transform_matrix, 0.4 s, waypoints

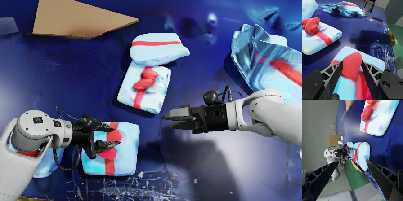R 326 -71 183, -5 92 -40, 2 -40 -92, 82. L 293 94 82, 20 -73 -65, -90 -40 17, 47. Camera 112 -39 810, 40 4 -91, 10 -100 0
right matrix: 0.999 0.023 -0.046 0.326 0.052 -0.399 0.915 -0.071 0.003 -0.917 -0.400 0.183; gripper: 0.082
left matrix: 0.383 -0.902 0.199 0.293 -0.555 -0.397 -0.731 0.094 0.738 0.169 -0.653 0.082; gripper: 0.047

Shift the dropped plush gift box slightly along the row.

right matrix: 0.999 0.024 -0.046 0.326 0.052 -0.399 0.915 -0.071 0.003 -0.916 -0.400 0.183
left matrix: 0.385 -0.901 0.201 0.293 -0.553 -0.400 -0.731 0.096 0.738 0.171 -0.652 0.104; gripper: 0.002
